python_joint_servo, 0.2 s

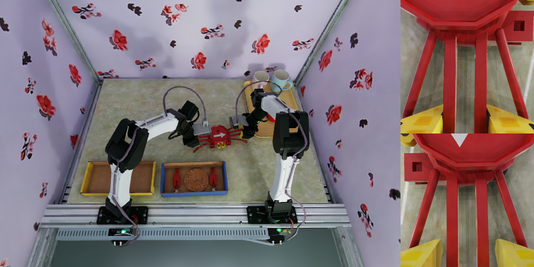R joints 4 121 89 -61 -24 -97, 378 -207 35, -8 41 -91, 98 18 -1, 44. L joints -35 117 82 -37 16 41, 336 8 29, 7 -40 -91, -98 -19 1, 29. Camera -174 2 949, 51 -1 -86, -1 -100 1
right.servo_j([0.073, 2.115, 1.559, -1.071, -0.425, -1.692])
right.gripper.move(0.044)
left.servo_j([-0.617, 2.047, 1.425, -0.640, 0.287, 0.712])
left.gripper.move(0.029)

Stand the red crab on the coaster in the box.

right.servo_j([0.073, 2.121, 1.563, -1.076, -0.426, -1.696])
right.gripper.move(0.043)
left.servo_j([-0.617, 2.047, 1.425, -0.638, 0.287, 0.712])
left.gripper.move(0.019)
